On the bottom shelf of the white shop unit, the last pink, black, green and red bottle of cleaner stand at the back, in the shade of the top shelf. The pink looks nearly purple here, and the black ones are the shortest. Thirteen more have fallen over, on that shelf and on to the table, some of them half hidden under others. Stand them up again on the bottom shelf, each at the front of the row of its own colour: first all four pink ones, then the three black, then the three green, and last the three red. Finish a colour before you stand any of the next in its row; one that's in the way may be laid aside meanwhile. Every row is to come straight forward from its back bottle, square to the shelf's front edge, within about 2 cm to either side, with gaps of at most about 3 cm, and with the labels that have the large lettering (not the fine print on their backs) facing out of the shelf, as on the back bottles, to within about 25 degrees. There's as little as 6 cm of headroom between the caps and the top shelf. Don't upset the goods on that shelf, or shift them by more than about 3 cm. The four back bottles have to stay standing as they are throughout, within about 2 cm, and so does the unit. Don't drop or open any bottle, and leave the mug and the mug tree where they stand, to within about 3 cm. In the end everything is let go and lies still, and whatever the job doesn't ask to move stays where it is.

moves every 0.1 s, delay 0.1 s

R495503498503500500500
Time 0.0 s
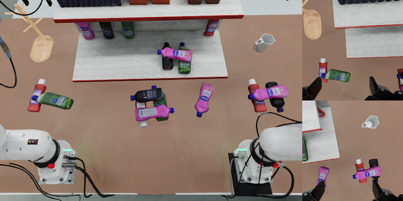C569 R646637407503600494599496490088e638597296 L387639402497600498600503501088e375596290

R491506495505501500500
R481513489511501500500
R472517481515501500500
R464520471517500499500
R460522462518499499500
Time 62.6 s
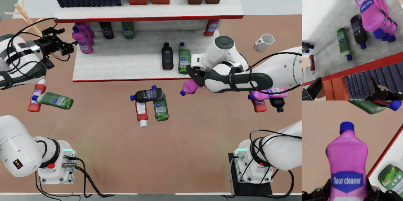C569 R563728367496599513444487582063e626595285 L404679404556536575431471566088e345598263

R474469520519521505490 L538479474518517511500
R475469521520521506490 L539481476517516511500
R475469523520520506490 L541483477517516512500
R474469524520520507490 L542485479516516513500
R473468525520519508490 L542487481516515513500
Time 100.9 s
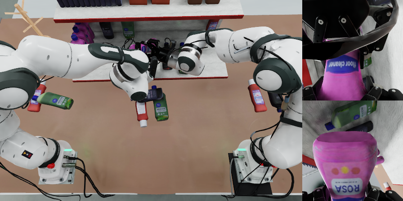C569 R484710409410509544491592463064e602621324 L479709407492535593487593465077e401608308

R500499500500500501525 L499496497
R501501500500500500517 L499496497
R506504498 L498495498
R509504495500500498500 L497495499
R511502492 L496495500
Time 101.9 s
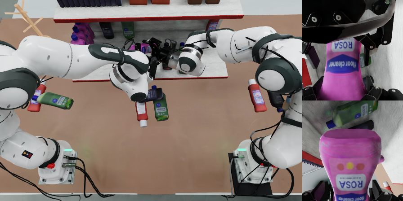C569 R485709407410508543491593464088e604620323 L478710406493534594485593465077e401608308

R553494471500496495500 L454501497498513522490
R555496468500492491500 L448501496497514524490
R555493470500488486500 L446500495497514525490
R556490473499486484500 L446500494497514526490
R557488478499485481500 L448500492496514525490
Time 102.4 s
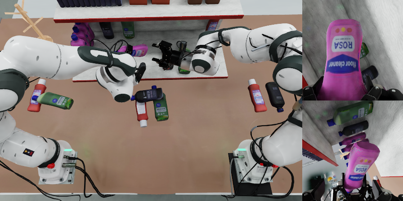C569 R501708399407517533505594467088e613611318 L461713407497535594455583468077e394603303

R558487481500485481500 L449500491496514525490
R557488483501485481500 L449500491495513524490
R557489484502485481500 L449499491495512524490
R556491485503486481500 L449498491495512524490
R556490486504486481500 L450498490495512523490
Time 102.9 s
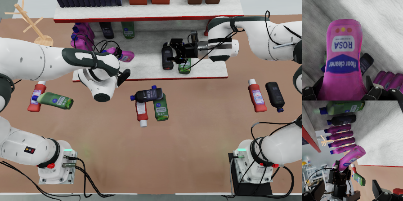C569 R519705395408538511535591478088e620603309 L443717405500539592429565472077e388599297

R554489486504486482500 L450498490495511523490
R554488485505486483500 L450498489494511522490
R553487485505486484500 L450497488494511521490
R553487484506486484500 L450496488494511521490
R553486484506486484500 L449495487494510520490
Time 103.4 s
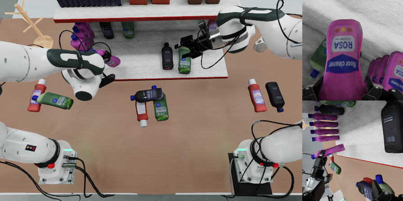C569 R535703394418557499557582496088e625600303 L427719404501545589413544479077e383597291

R552485484506487484500 L449495487493510520490
R552485484506488484500 L450495486493510519490
R551485484507488484500 L450495486493509519490
R551485484507488484500 L450494487493509518490
R550485483508489484500 L451494487493509517490
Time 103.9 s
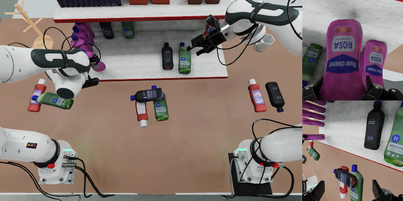C569 R552700391433574491571567520088e628597296 L409721401499552585403521487077e379595285

R550485483508490484500 L452495491493509516490
R550485482508491484500 L453496496493509516490
R551485481507492483500 L466498511495506512490
R552485481507492483500 L480500526496504507490
R552485480507494483500 L494499526497503503490
